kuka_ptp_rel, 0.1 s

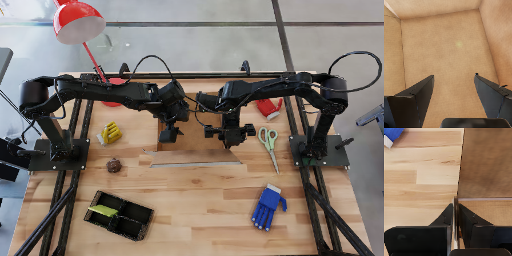R joints -15 110 76 -65 -26 -108, 8 -138 72, -46 -2 -89, -2 100 -2, 5. L joints 16 105 69 -25 12 22, 87 31 80, -7 -50 -86, -99 16 -1, 51. Camera -253 8 834, 40 -2 -92, -2 -100 1

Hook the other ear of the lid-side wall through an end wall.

R: PTP_REL {A1 -0.16, A2 -0.02, A3 0.16, A4 0.22, A5 -0.10, A6 -0.05}
R: GRIP(0.0)
L: PTP_REL {A1 0.11, A2 -2.29, A3 -1.47, A4 -1.61, A5 1.00, A6 2.23}
L: GRIP(33.6)
